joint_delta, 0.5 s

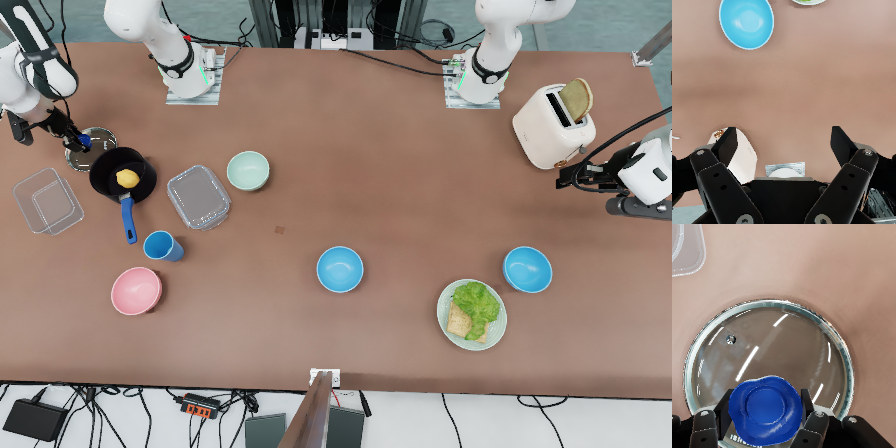R joints 80 -11 -133 -153 -20 159 26, 268 -831 45, -2 0 -100, -87 -50 1, 58. L joints 6 9 -4 -88 -3 88 5, 565 525 399, -17 -6 -98, -5 -100 7, 89. Camera 868 35 1036, -32 -1 -95, -2 100 0

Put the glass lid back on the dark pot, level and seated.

R488797615503969304191459
